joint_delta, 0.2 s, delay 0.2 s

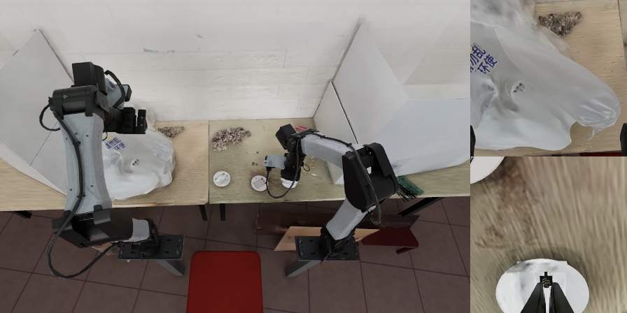R joints 24 97 59 -52 1 -52, 258 -185 29, 1 -1 -100, 97 -24 1, 6. L joints 12 76 98 -83 6 10, 274 341 306, 49 0 -87, 1 -100 1, 98. Camera -186 41 867, 54 -2 -84, 0 -100 3

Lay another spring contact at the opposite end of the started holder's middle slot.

R498495494497500496496
